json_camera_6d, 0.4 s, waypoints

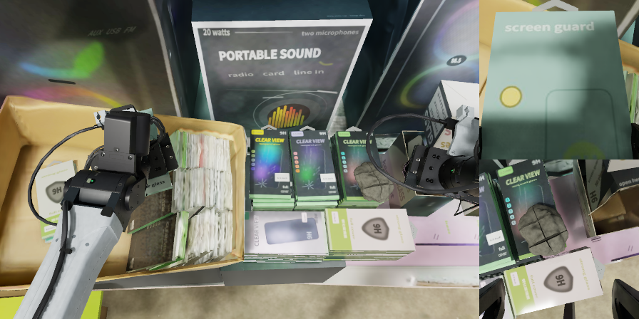R 338 26 613, 6 2 100, 96 27 -6, 75. L -201 -11 673, -20 -24 95, 95 -29 13, 96. Camera 1537, 0 -47 -88
{"right": {"position": [0.338, 0.026, 0.613], "rotation": [0.275, -0.962, 0.002, 0.960, 0.274, -0.061], "gripper": 0.075}, "left": {"position": [-0.201, -0.011, 0.673], "rotation": [-0.245, -0.927, -0.283, 0.948, -0.290, 0.131], "gripper": 0.096}}

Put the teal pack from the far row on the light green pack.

{"right": {"position": [0.301, 0.015, 0.642], "rotation": [0.506, -0.861, 0.041, 0.862, 0.504, -0.050], "gripper": 0.044}, "left": {"position": [-0.269, 0.000, 0.683], "rotation": [-0.210, -0.947, -0.244, 0.960, -0.247, 0.129], "gripper": 0.084}}
